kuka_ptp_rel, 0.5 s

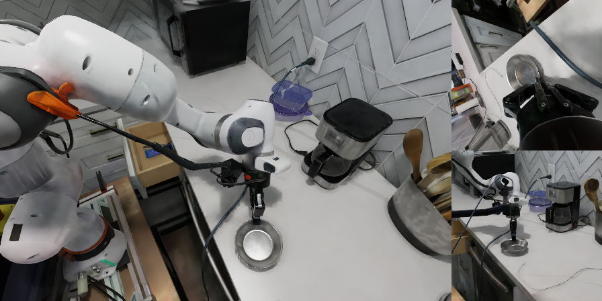R joints -21 6 6 -126 -39 117 39, 442 -251 29, -30 -49 -82, 44 70 -57, 3. Camera 229 -419 651, 35 55 -76, 84 -54 0

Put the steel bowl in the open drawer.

PTP_REL {A1 -0.37, A2 -0.12, A3 0.38, A4 -0.17, A5 -0.09, A6 0.05, A7 0.00}
GRIP(0.0)
